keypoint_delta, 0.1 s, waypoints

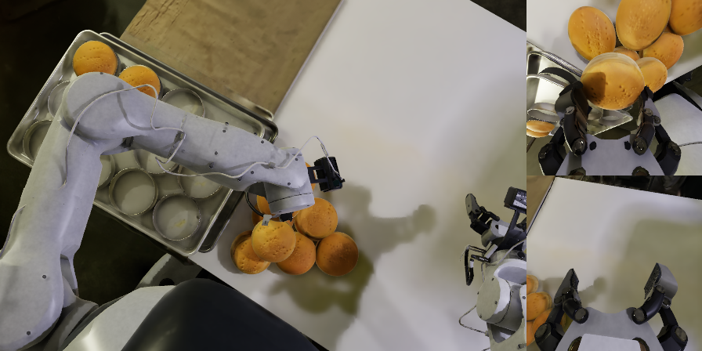R 477 977 91, 23 59 78, 96 2 -30, 119. L 36 1046 111, 0 100 0, 24 0 -97, 84. Camera 1155, 0 99 15, 100 0 0

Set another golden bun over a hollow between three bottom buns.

R500500500496500501505500499 L531509496498501506501500497
